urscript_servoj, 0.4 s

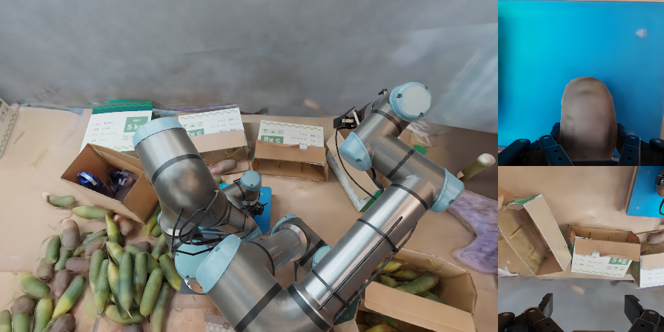R joints 45 -127 111 -96 -69 -42, 377 -267 629, 50 1 -86, -2 100 0, 88. L joints 34 -80 153 -157 -91 124, 253 68 139, -7 7 -99, 1 -100 -8, 66. Camera -160 30 1272, 51 3 -86, 4 -100 -1
servoj([0.7871, -2.2176, 1.9295, -1.6699, -1.2066, -0.7293]) # right
rq_move(0) # right
servoj([0.5941, -1.3953, 2.6683, -2.7412, -1.5896, 2.1581]) # left
rq_move(63) # left

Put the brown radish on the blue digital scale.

servoj([0.5961, -1.3575, 2.6705, -2.7812, -1.5894, 2.1602]) # left
rq_move(12) # left
